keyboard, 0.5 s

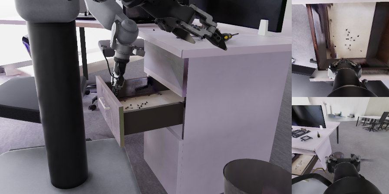R 123 91 510, 72 57 40, 50 -2 -87, 88. L -135 430 1039, -20 98 -8, 37 0 -93, 7. Camera 150, 0 37 93, 100 -1 0

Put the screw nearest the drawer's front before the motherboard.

L> d18 r47 w17 i6 e1 l21 x4
